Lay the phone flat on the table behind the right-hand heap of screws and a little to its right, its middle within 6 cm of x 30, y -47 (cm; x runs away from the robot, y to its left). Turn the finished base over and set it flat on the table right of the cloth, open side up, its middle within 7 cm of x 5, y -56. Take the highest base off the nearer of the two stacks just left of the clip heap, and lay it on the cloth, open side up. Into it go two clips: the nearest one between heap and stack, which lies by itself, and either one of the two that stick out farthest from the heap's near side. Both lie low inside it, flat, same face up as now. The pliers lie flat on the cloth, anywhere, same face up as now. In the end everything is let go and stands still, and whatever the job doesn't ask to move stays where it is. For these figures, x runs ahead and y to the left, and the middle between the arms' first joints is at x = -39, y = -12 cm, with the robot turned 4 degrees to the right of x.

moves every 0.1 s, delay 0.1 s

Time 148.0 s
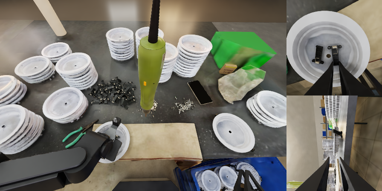C557 R604625249519499598501600501025e601613126 L472628269503600509593500464014e407549242

L504499501
L503498502
L504498502
L504498502
L503498502
L503498502
L503498502
L503498502
L503498501
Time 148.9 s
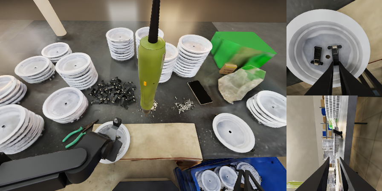C557 R604625249519499598501600501025e601613126 L472629269504600509593500463014e407550242

L502498501
L501498501
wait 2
L500499500500500500514
L500500500500500500511
L500500499500500500510
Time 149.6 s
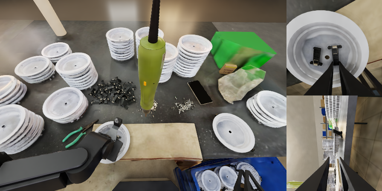C557 R604625249519499598501600501025e601613126 L473629269504600509593500463019e407550243

hold
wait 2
L500489499
L500479499
L487469504504505497511
L475466506507509494511
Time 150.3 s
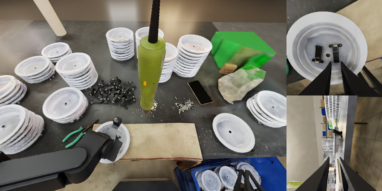C557 R604625249519499598501600501025e601613126 L473626269504600509592500460026e406548241

L457478508508507495522
L458491507508507495516
L463498506507507495509e468500461
L459501506506506496516e470501460
L456503509506505495516
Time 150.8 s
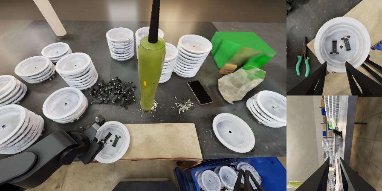C557 R604625249519499598501600501025e601613126 L458618272517596520581498442052e390541225

L455505508505505496510
L453505509506504497517
L453505509506505496516
L453506507505504496509
L454508508504501498510
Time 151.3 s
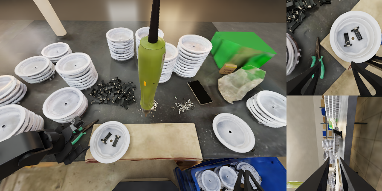C557 R604625249519499598501600501025e601613126 L442618275531591527569498428079e381540210

L460510506502500499510
L466510504501500499506
L470509503501499500500
L473508502501499500500
L481507499e497506492
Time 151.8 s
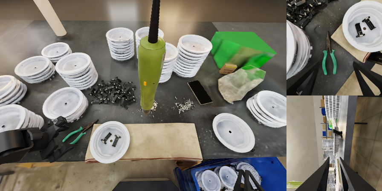C557 R604625249519499598501600501025e601613126 L430620278536588531564500424088e379540205

L482508499e497506494
L485506500
L484504502
L485505501
L485505500
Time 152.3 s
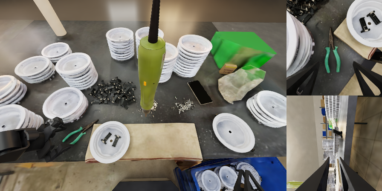C557 R604625249519499598501600501025e601613126 L426622279537588531564500423088e379541204

L485506499
L488505499
L491504498
L493503497
L493503497
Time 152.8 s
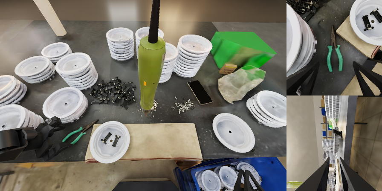C557 R604625249519499598501600501025e601613126 L423622279537588531565500424088e379542204

L493503497
L494502498
L496501500
L498501500
hold
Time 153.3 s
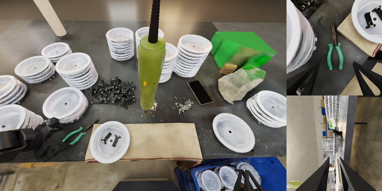C557 R604625249519499598501600501025e601613126 L422623279536588531566500425088e378542203

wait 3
L504508502
L508515503
L509514502
L513513503499501500500
L511511505
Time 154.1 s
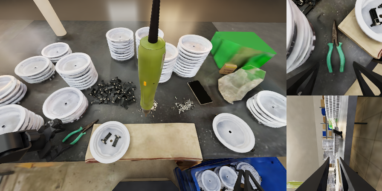C557 R604625249519499598501600501025e601613126 L422627279535588532567500426088e379543205

L510512503500501499500
L508508502
L505507501
L506508502
L507508501
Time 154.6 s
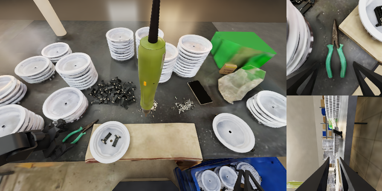C557 R604625249519499598501600501025e601613126 L423631280535588533568500426088e380545207

L507508501
L506507501
L506506502
L506505501
L506503502
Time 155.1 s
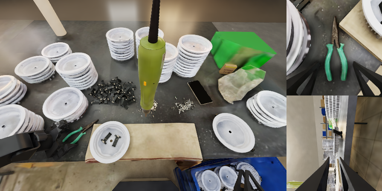C557 R604625249519499598501600501025e601613126 L423633280535588532568500426088e380546208

L505502502
L505502502
L506502501
L507502501
L508502501
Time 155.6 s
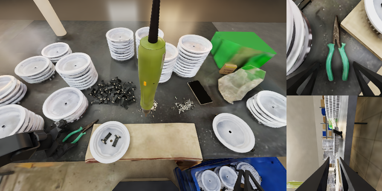C557 R604625249519499598501600501025e601613126 L422633281535588533568500427088e380546208

L508502501
L506501500
L502501500
hold
hold
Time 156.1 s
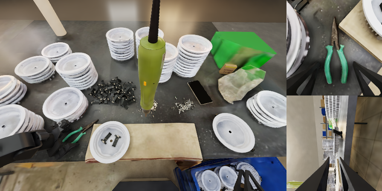C557 R604625249519499598501600501025e601613126 L424634281536588532567500426088e381546209

L501500500500500500460
L501500500500500500460
L501500500499500500460
L501500500500500500460
L501500500500500500460
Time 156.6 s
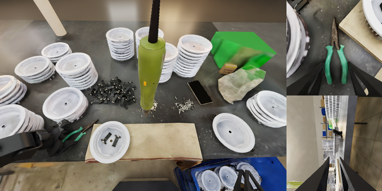C557 R604625249519499598501600501025e601613126 L424634281536588532567500426062e381546209

L501500500500500500460
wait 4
L501489500
L501479500
L505460499
L510444497502502499490
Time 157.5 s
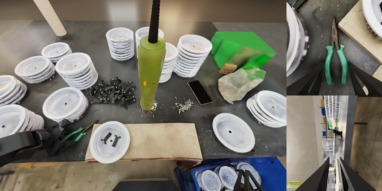C557 R604625249519499598501600501025e601613126 L424633279534590529567498426062e381546209

L522450496505504498490
L534468494505506497490
L539484484502508498490
L525487489502505499490
L527489489502505499490
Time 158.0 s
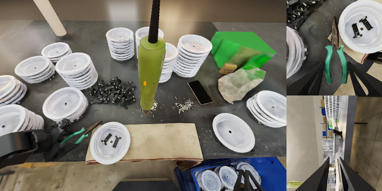C557 R604625249519499598501600501025e601613126 L435620275536589528563499422062e379542205

L531491489502505499490
L541491484501509499490e502508505
L530493488501507499490e501508504
L529493489502506498490
L529493488502505499490
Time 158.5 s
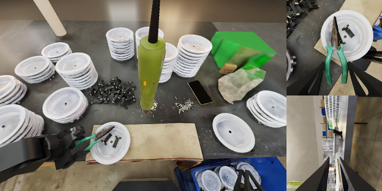C557 R604625249519499598501600501025e601613126 L448619270538589526557499418062e380544208

L540494483501508499490
L531496486500507499490
L529496489500506499490
L530497491501505499490
L541496487501508499490
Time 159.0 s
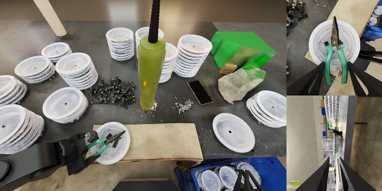C557 R604625249519499598501600501025e601613126 L461618267539589524552500415062e383546213

L530496488500507499490
L529496492501506499490e509511514
L530498497501505500490e513514517
L543497495501508498490
L531493497501506498490
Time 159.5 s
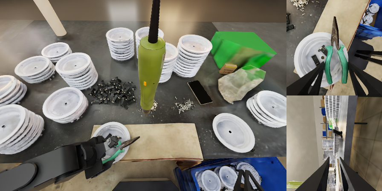C557 R604625249519499598501600501025e601613126 L476619263541589519544499410062e389552223

L526494501502504498490
L529496504502504499490
L541497504501507499490
L527497505501504499490
L521498510501502500490e516510514
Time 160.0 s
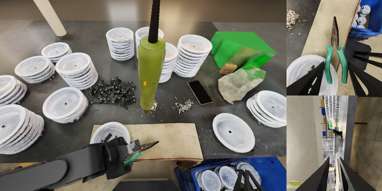C557 R604625249519499598501600501025e601613126 L493618262545588515534498406062e399556234

L524499512501502500490
L538499512502504498490
L525498508502503499490
L520501511502501500490
L522504513501501501490
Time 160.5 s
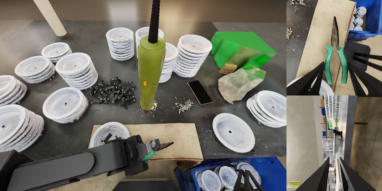C557 R604625249519499598501600501025e601613126 L506619264546588512528499404062e410561243

L529505510501503500490
L518503507e516508508
L503510507e504510500
L498514507
L499513506
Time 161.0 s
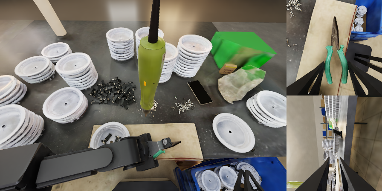C557 R604625249519499598501600501025e601613126 L515623266545588511525499403062e418564247

L500510506
L500509505
L498509504
L498508504
L498507505
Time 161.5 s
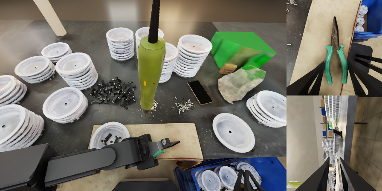C557 R604625249519499598501600501025e601613126 L515628266546588511526499403062e419567247

L498507505
L498505505
L498502505
L498500505
L498499504
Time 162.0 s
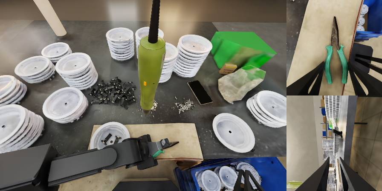C557 R604625249519499598501600501025e601613126 L515630266546588511526499403062e419569247

L498499504
L498499504
L498500503
L498500502
L499499501
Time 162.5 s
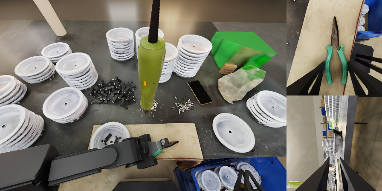C557 R604625249519499598501600501025e601613126 L515631267545588512526499403062e419569247

hold
L499499501500501500516
L499499501500501500516
L499499502500499500515
hold
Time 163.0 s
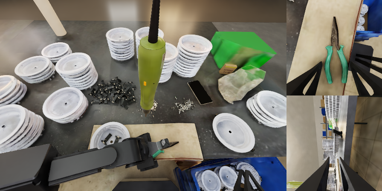C557 R604625249519499598501600501025e601613126 L515631267546588511525499403075e419568247

hold
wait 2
L500490500
L500480500
L496463493
L491450485
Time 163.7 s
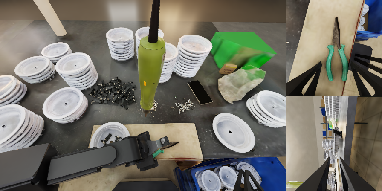C557 R604625249519499598501600501025e601613126 L514628267544589511528498404076e418567247

L489459475502503498500
L490476472502504498500
L491488473500503499500e485503489
L491492478e487504490
L495493482
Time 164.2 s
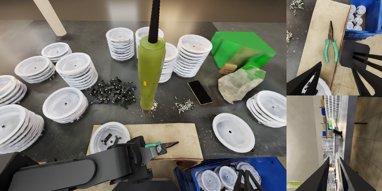C557 R604625249519499598501600501025e601613126 L509614260545589512527500404076e410562243

L496497483
L497498485
L497498486
L496498486
L496498486
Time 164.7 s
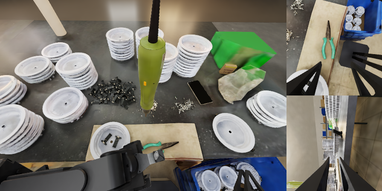C557 R604625249519499598501600501025e601613126 L506613256545588512527500404076e407562241

L497498486
L497498487
L498499489
L500500492
L500501493
